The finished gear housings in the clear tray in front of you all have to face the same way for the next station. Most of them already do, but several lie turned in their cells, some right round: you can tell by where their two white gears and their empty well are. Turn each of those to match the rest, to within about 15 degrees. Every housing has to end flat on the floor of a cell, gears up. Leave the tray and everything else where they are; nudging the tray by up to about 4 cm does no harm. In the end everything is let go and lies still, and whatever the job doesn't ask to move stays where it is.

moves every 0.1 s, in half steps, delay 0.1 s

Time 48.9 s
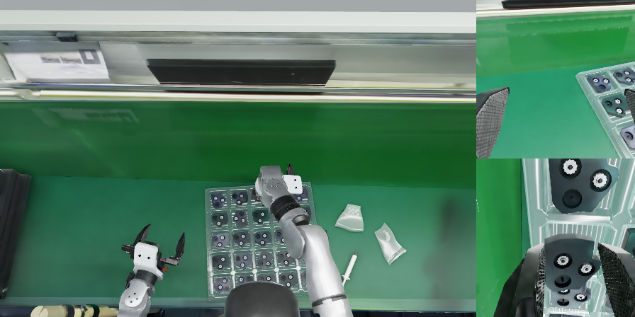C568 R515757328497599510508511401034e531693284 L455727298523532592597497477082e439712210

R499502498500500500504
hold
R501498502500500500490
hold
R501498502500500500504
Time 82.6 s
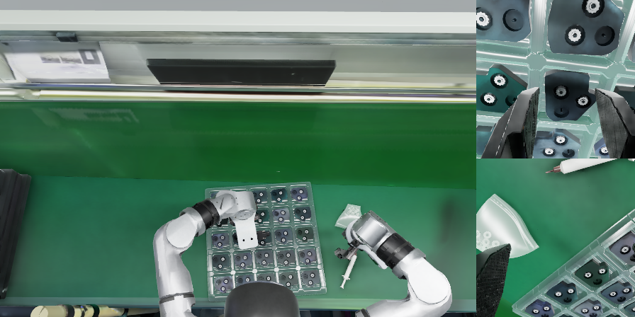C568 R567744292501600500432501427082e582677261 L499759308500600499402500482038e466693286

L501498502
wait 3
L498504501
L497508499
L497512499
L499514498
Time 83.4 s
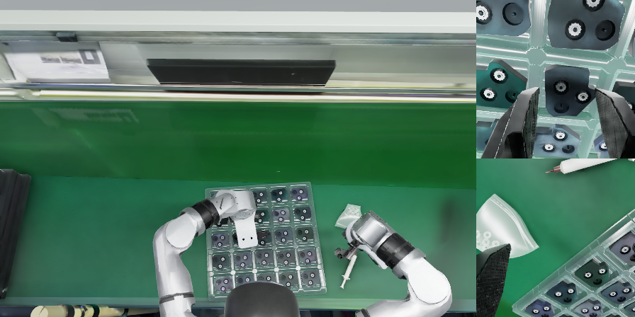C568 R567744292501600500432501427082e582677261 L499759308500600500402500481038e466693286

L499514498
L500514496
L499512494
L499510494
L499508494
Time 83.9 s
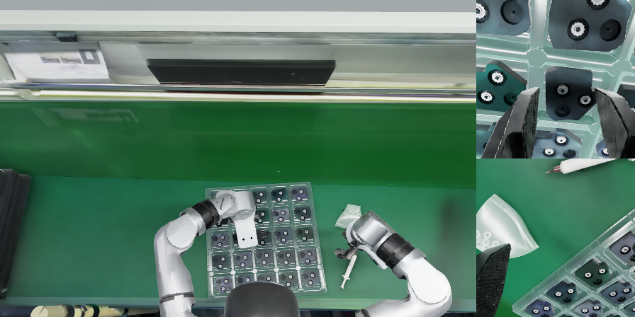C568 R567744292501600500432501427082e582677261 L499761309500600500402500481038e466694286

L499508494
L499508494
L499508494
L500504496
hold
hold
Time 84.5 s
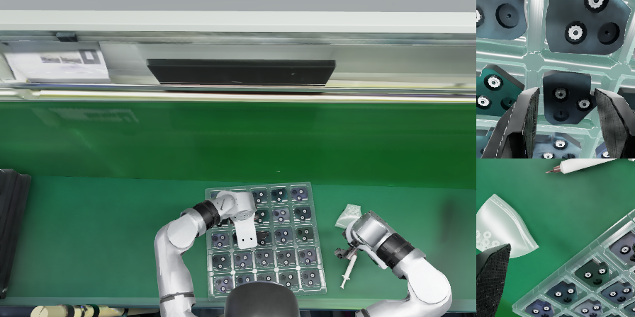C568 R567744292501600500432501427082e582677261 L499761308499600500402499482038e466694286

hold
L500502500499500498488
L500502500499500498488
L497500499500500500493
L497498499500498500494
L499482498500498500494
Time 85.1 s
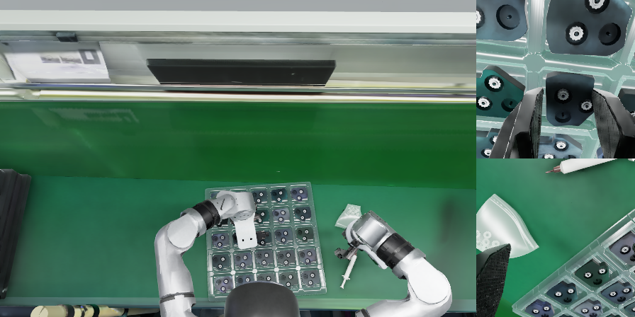C568 R567744292501600500432501427082e582677261 L499762308500600500402500482033e466694286

L498466501500500500504
L505466504500478500500
L511474508501454497500
L514484511501418497500
L514488513501396497500
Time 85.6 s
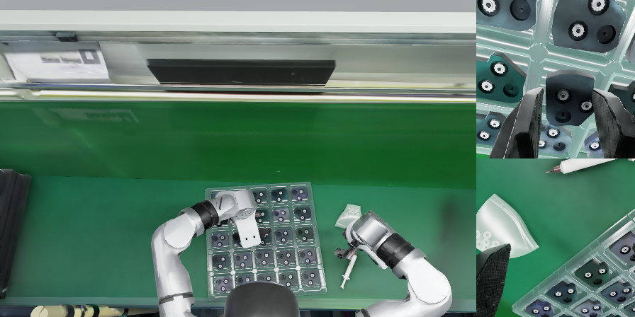C568 R567744292501600500432501427082e582677261 L499757309499600500408499460032e466693286

L509492513502382499500
L508494512502380499500
L506494512502380499500
L504496516502378499500e528528501
L500496513501396497500e525528501
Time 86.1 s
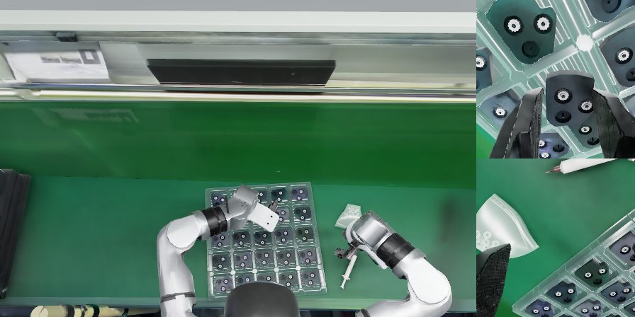C568 R567744292501600500432501427082e582677261 L502758310499600499471498404032e468695286

L498494517504414498500
L497498515504450498500
L500510509502476499500
L499508507502492499500
L503500505
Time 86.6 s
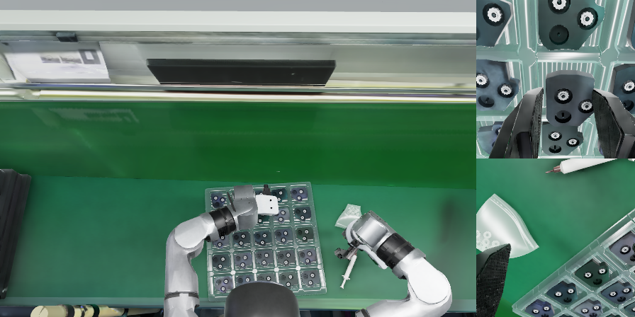C568 R567744292501600500432501427082e582677261 L501759311499600498509499400032e472699286

L503496505
L503496505
L503496505
L503496505
L502496504
L500496504
L500498504
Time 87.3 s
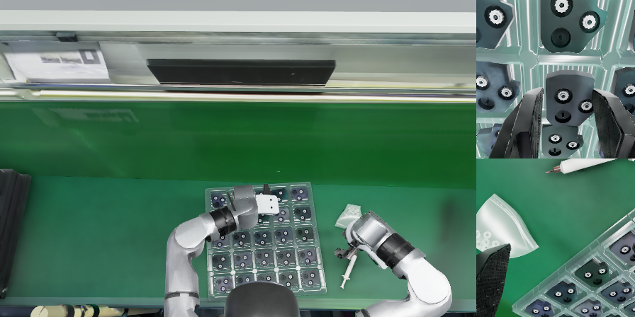C568 R567744292501600500432501427082e582677261 L501759312500600499509499400032e472699286

L499498503
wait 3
L500498504
L503498505
L502502504
L502506499
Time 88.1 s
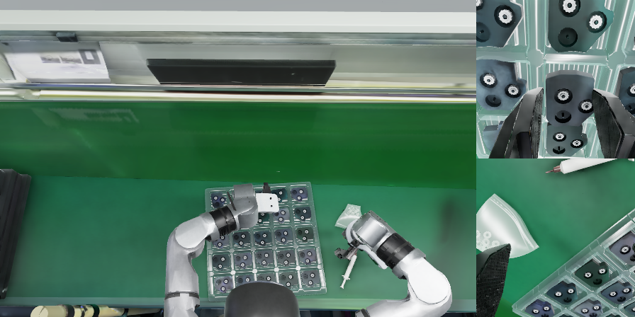C568 R567744292501600500432501427082e582677261 L501759313500600500510500400032e472699286

L501510497
L501514497
L501516497
L501514497
L501512497498502501514
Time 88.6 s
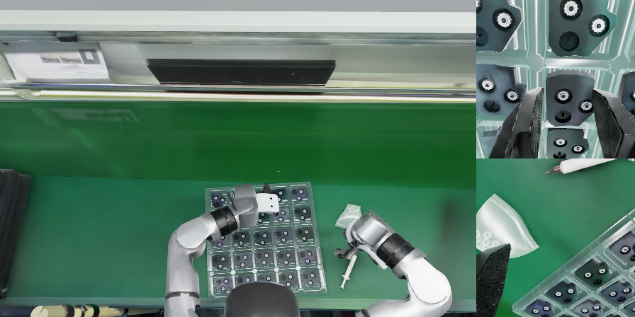C568 R567744292501600500432501427082e582677261 L502760313500600500510500400032e473700286

L501508497498502501506
L499506498
L497506499
L498506496
L498506496
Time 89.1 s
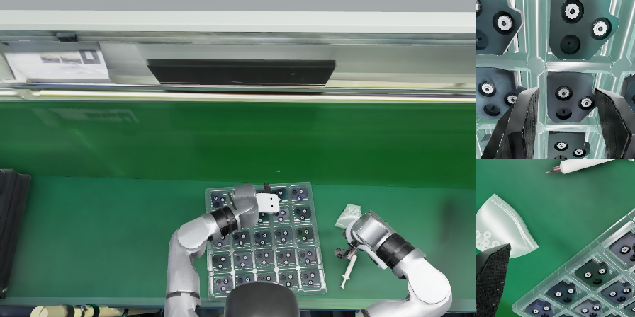C568 R567744292501600500432501427082e582677261 L502761313500600500509500400038e473700286

L498506496
L498504496
L498504496
L498504496
L498502496
L498502496
L498502496
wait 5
L498488496
L499476494
L493468499499510503500
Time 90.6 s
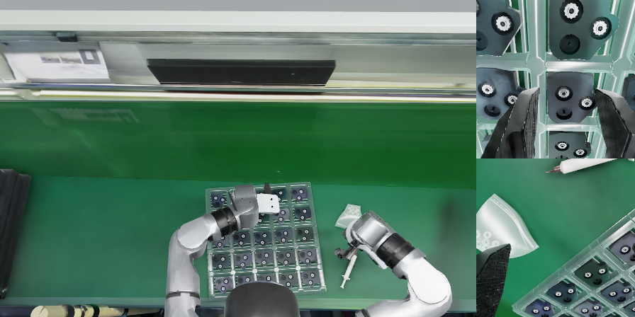C568 R567744292501600500432501427082e582677261 L501760312499600500508500400038e472699286

L492462511501520502500
L480468526505552506500
L468478534506580511500
L460484541507598514500
L460488541507604514500
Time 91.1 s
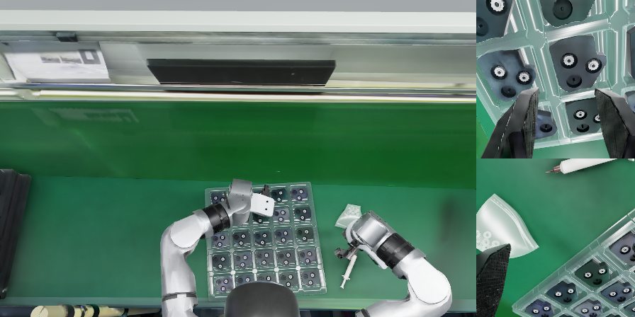C568 R567744292501600500432501427082e582677261 L495757316493600501470499405038e468695286

L458488544511602512500
L458488544513602511500
L459490546516604510500
L459492546518604509500
L464492539514588506500
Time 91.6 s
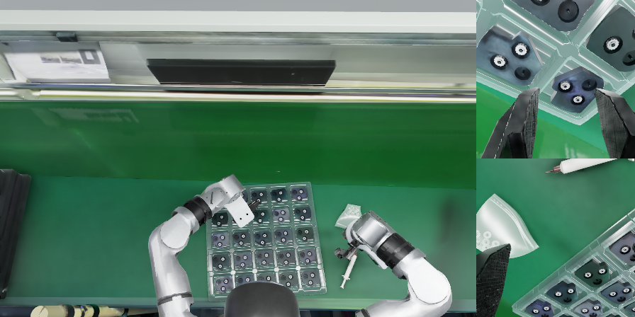C568 R567744292501600500432501427082e582677261 L486757324491598516412500452038e463693286

L471492531512570505500
L484498522508538503500
L492506515507516501500
L499502512504504500500
L503496510
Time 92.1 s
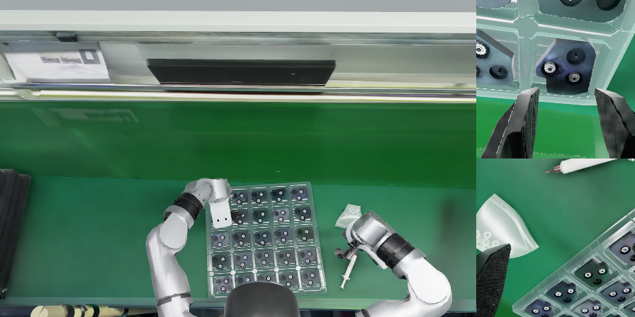C568 R567744292501600500432501427082e582677261 L482760326495598521402499481038e463692286

L501490511
L501488511
L503488510
L503488510
L505490509
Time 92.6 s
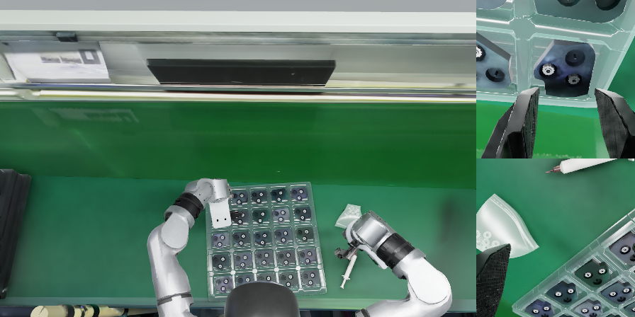C568 R567744292501600500432501427082e582677261 L481760327495597522402499481038e463693286

L504492507
L504494503
L503496501
hold
hold
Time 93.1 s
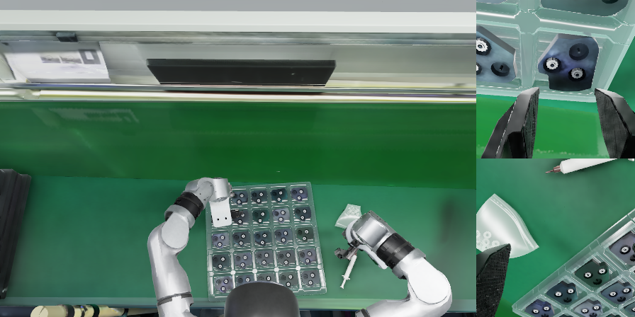C568 R567744292501600500432501427082e582677261 L482759328495597522402499482038e463693286

hold
L499502503
L501506502
L500510500
L503516496
L501516497
L501516497
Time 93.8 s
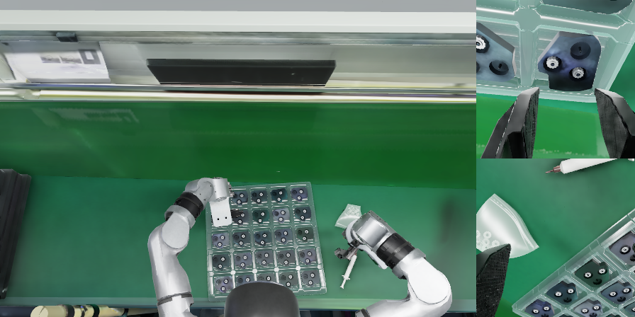C568 R567744292501600500432501427082e582677261 L482760328496597523402500481038e463693286

L499512498
L498508496
L498508496
L497508495
L497508495
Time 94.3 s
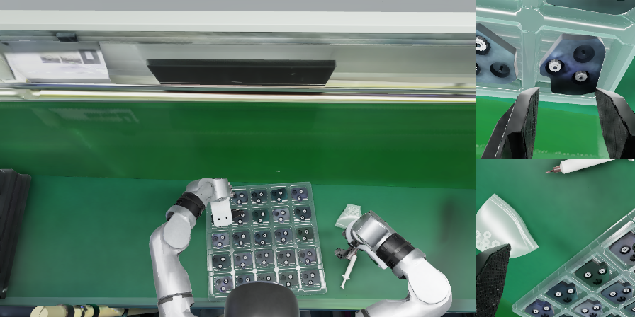C568 R567744292501600500432501427082e582677261 L482761328496597524402500481038e464694286

L497506495
L497506495
L497506495
L498506496
L498504496
L498504496
L498504496
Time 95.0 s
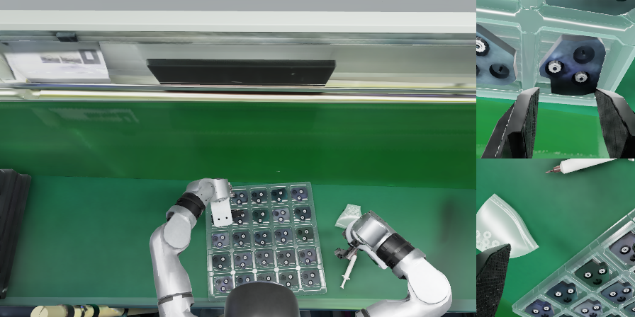C568 R567744292501600500432501427082e582677261 L482761328496597524402500481038e464694286

L498504496
L498504496
L498504496
L498504496
L498504496
L498504496
L498504496
L498496496
L498488496
L498488496
L498490501
L500490504
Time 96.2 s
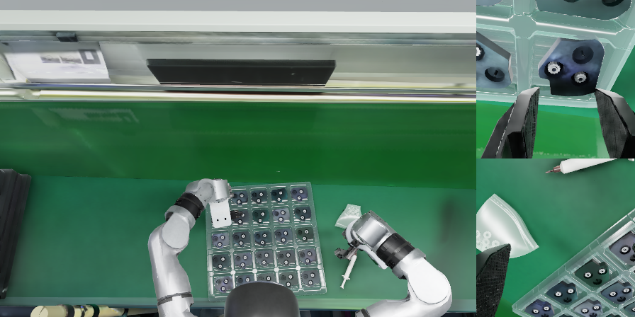C568 R567744292501600500432501427082e582677261 L482761327495597523402499482038e463693286

L500492504
L500496504
L501500506
L500502504
L500504504
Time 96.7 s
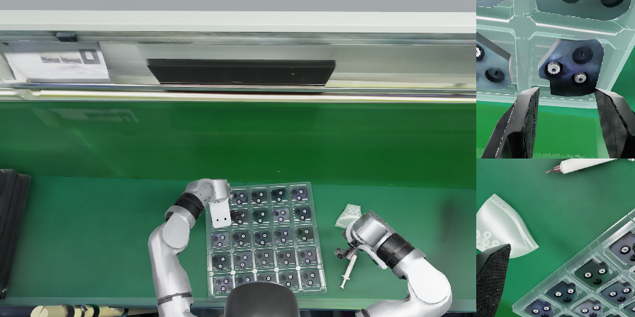C568 R567744292501600500432501427082e582677261 L482761327496597522402500482038e463694286

L500502504
L500494509
L499494507
L499494507
L499494507
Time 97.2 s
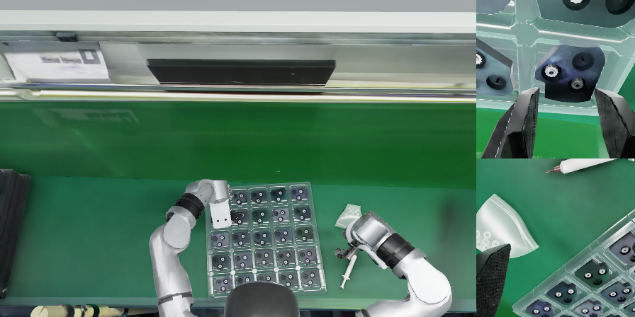C568 R567744292501600500432501427082e582677261 L482762327496597522402500482038e464694286

L499494507
L499494507
L500494504
L500494504
L500496504
L500496504
L499496503
hold
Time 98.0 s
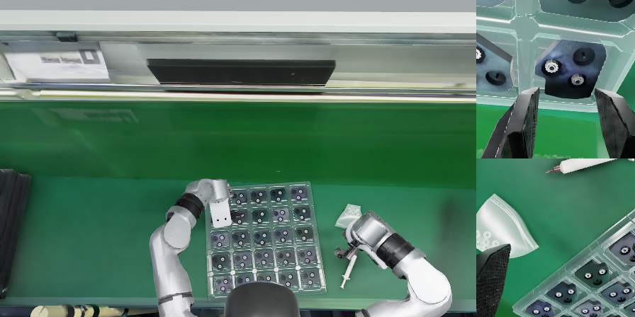C568 R567744292501600500432501427082e582677261 L482762328495597523402500481038e464694286

hold
hold
hold
L503500501502500499488
L503500501501500497488
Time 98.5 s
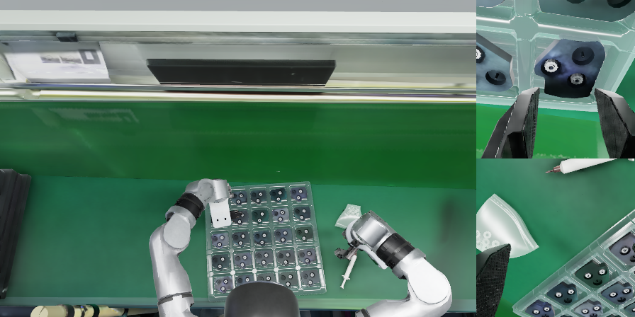C568 R567744292501600500432501427082e582677261 L481762328495597523402500481034e464694286

L503498501499500498492
L502498499500500500493
L502482499500500500493
L504466500
L504468500499520498490
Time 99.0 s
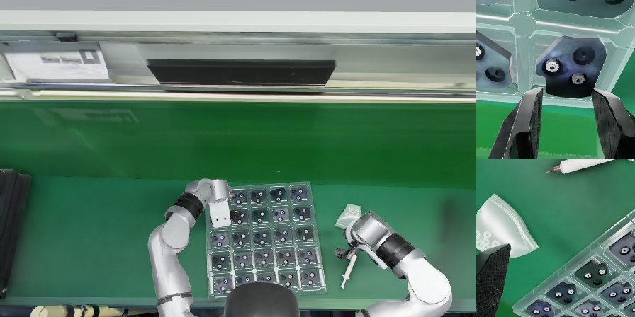C568 R567744292501600500432501427082e582677261 L481759329494597524402499481033e464693286

L509482495498540496490
L509496495497574499504
L503500496499592503500
L497504495497604508490
L495506491497606508490
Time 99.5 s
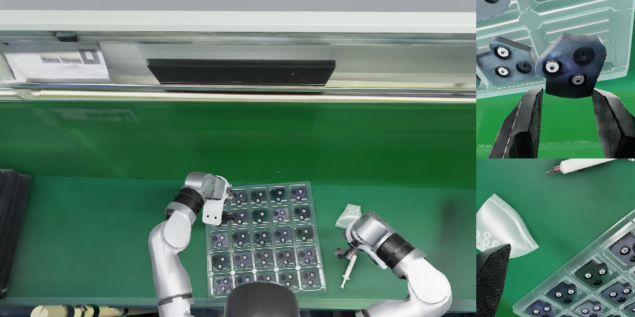C568 R567744292501600500432501427082e582677261 L486756329512597523406504533033e465688286

L491508491498606510490
L493506490500608509504
L494506489502610508500
L496508488501612506490
L493508490501594506490
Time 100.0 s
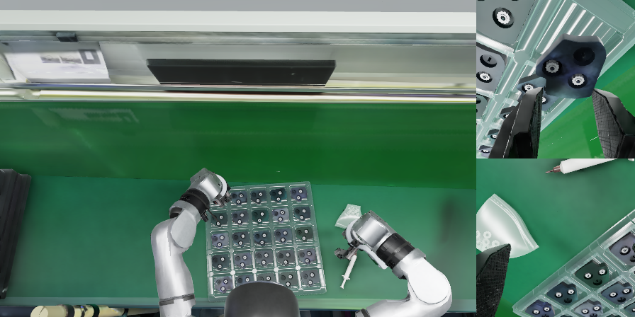C568 R567744292501600500432501427082e582677261 L487756327524597508459502591033e467686286

L492508493501576506490
L491514496500544504504
L490520498502520504500
L489514501502504504490
L490508503
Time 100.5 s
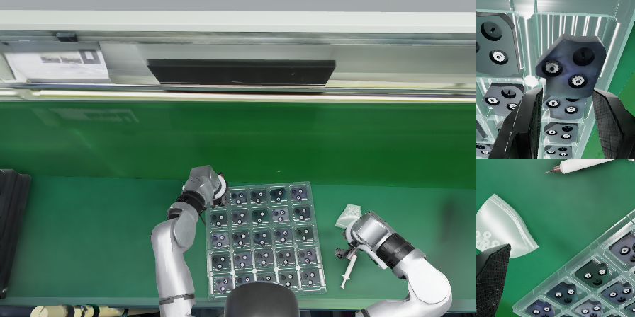C568 R567744292501600500432501427082e582677261 L487758326525597501491502600033e466688286

L491506500
L489506501499500503504
L491506500
L490504503500500504490
L494502501
